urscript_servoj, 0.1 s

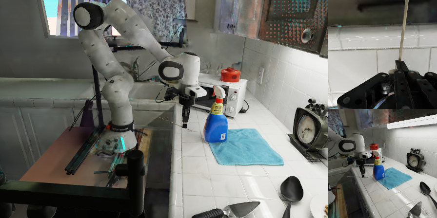R joints -4 -27 -8 -163 -8 134 -1, 326 -70 273, -4 -2 -100, 5 100 -2, 3. Camera 254 -977 741, -3 92 -39, 100 3 0
servoj([-0.0750, -0.4762, -0.1422, -2.8524, -0.1410, 2.3461, -0.0171])
rq_move(247)

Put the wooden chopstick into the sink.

servoj([-0.0155, -0.5324, -0.0681, -2.8844, -0.1186, 2.3147, 0.0679])
rq_move(255)
